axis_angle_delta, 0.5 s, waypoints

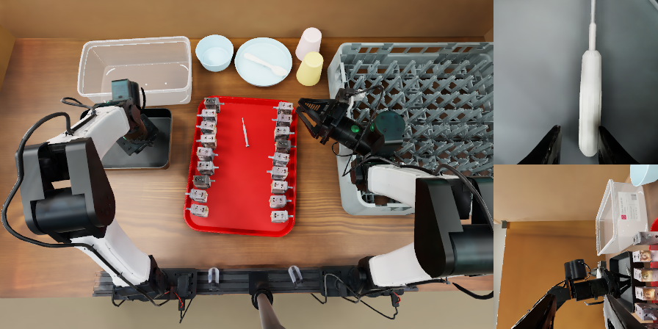R 387 -107 204, 57 82 -2, -2 0 -100, 34. L 383 326 23, 16 18 -97, 71 -70 -2, 25. Camera 60 28 787, 31 -1 -95, -2 -100 0

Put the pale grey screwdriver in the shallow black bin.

right position: -0.1 0.0 0.0; rotation: 0.13 0.23 0.96 0.2; gripper: 3.5
left position: -0.4 -0.7 9.9; rotation: -0.09 -0.94 0.34 0.6; gripper: 6.0
